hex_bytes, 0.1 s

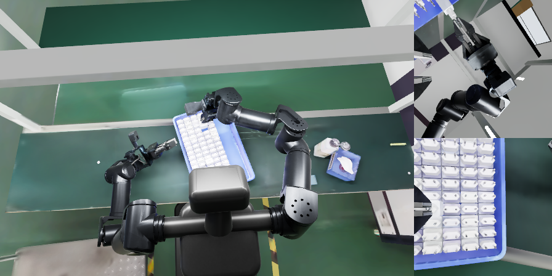R -23 1065 433, -28 96 -10, -32 1 95, 4. L -165 1021 305, 90 -23 36, 4 -79 -61, 24. Camera 1250, -1 95 31, 100 1 0

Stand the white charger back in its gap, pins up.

7F47FE81C7FA7DE7EDFFF800800800800800800C98
